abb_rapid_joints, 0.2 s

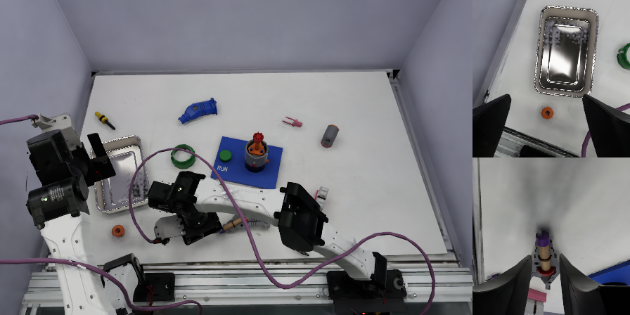R joints 72 140 128 -82 0 -40, 150 101 58, -4 -6 -100, 92 39 -6, 33. L joints 21 49 64 -54 -1 -1, 222 396 256, 71 29 -64, 38 -92 1, 86. Camera -155 47 969, 50 -1 -87, -1 -100 1
T_ROB_R: MoveAbsJ [72.3,139.8,128.2,-81.7,-0.1,-40.4], vmax, fine, tool0;
T_ROB_R: g_MoveTo 32.8;
T_ROB_L: MoveAbsJ [21.1,48.8,63.6,-53.6,-0.9,-0.7], vmax, fine, tool0;
T_ROB_L: g_MoveTo 85.6;

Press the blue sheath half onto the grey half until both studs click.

T_ROB_R: MoveAbsJ [72.8,140.5,129.8,-83.9,-0.4,-40.3], vmax, fine, tool0;
T_ROB_R: g_MoveTo 33.5;
T_ROB_L: g_MoveTo 85.9;
